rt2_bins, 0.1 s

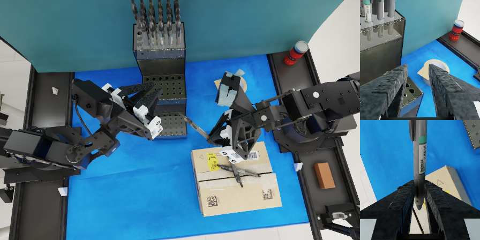R -57 -71 296, -6 65 -76, 84 -38 -39, 8. L 55 55 374, 70 -69 -19, -67 -72 17, 21. Camera -146 18 779, 29 -3 -96, -11 -99 0

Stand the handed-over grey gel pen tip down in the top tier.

0 132 127 133 136 119 136 255 122 127 129 124 128 127 155
